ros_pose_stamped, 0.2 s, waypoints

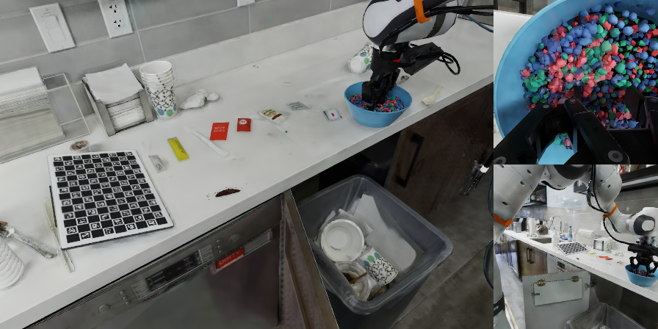R 668 -194 34, 0 0 -100, -14 99 0, 47. Camera 170 510 525, 66 -37 -65, -53 -85 -5
pose: {position: {x: 0.6678, y: -0.1942, z: 0.0342}, orientation: {x: -0.072, y: 0.997, z: 0.000, w: 0.001}}
gripper: {position: 0.0466}

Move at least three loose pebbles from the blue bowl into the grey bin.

pose: {position: {x: 0.6676, y: -0.1940, z: 0.0341}, orientation: {x: -0.071, y: 0.997, z: 0.000, w: 0.000}}
gripper: {position: 0.0066}
